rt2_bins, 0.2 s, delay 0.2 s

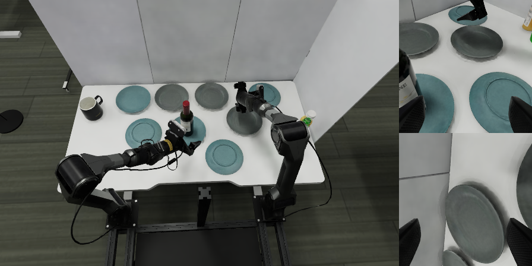R 512 -206 130, 73 14 -67, -65 -12 -75, 81. L 256 21 182, 55 -66 -51, -73 -68 8, 77. Camera -197 16 1032, 49 -3 -87, -3 -100 2

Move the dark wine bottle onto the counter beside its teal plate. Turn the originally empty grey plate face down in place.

0 129 142 127 128 127 135 52 144 137 140 132 133 139 77
